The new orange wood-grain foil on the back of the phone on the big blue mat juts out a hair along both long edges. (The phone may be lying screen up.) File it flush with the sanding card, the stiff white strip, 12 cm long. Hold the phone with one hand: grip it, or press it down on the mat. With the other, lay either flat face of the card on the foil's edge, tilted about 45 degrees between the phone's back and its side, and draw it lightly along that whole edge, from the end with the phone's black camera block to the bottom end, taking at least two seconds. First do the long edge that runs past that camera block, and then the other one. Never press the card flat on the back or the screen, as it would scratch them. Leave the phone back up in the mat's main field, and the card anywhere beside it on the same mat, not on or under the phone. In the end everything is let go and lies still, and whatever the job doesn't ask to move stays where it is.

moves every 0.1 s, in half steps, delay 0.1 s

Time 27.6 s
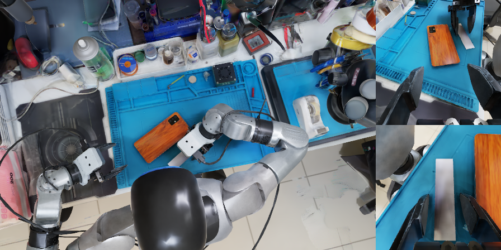C579 R497711272453577457433501575043e562674276 L454693271575552541549498413059e419673205

R527438524499502501513 Le500488497
R537428531497500503513
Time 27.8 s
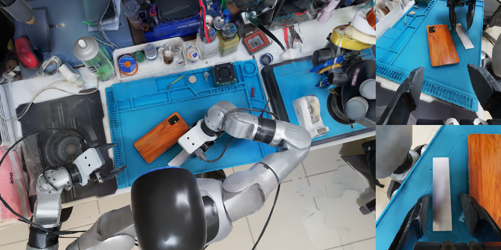C579 R498708274453577458435501576046e563672276 L454694270575552541549498413059e419672204

R537434534497500503511 L500498503
R531444531496500504505
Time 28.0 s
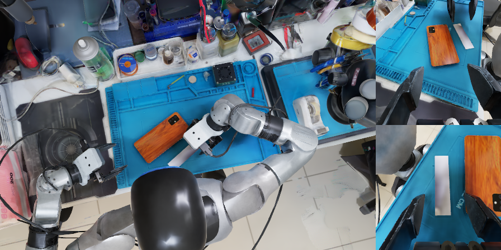C579 R502703277453578458435501576056e565668275 L454693270575552541549498413059e419672204

R518466518
R507482510
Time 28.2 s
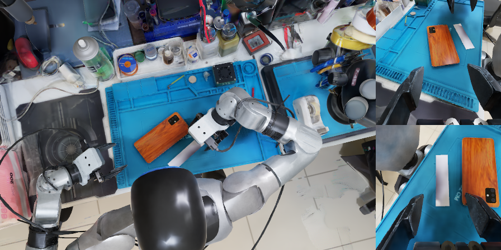C579 R505699279453577457434502575059e565666274 L454693271575552541549498413059e419672204

R499492501
R499496501
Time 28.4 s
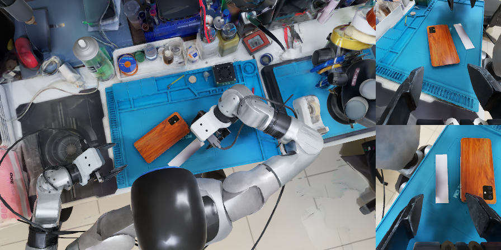C579 R505698280453577457434501575059e566666274 L454693271575552541549499413059e419672204

R499496501
R499496501
